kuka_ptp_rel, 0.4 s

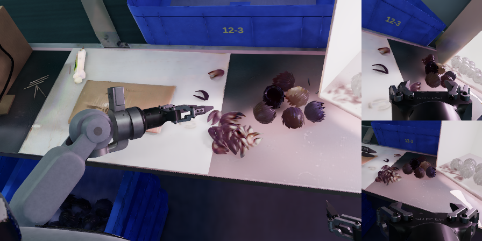R joints -121 72 71 135 20 -32 -38, 299 -336 154, 78 24 -58, 28 -96 -1, 102. L joints 58 -63 -8 -97 -61 41 5, 538 -9 109, 54 -73 -42, -46 -67 58, 79. Camera -5 -186 858, 54 25 -81, 15 -97 -20

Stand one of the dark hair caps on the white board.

L: PTP_REL {A1 -28.28, A2 -2.56, A3 31.80, A4 9.95, A5 -13.80, A6 -0.01, A7 -20.90}
L: GRIP(78.9)
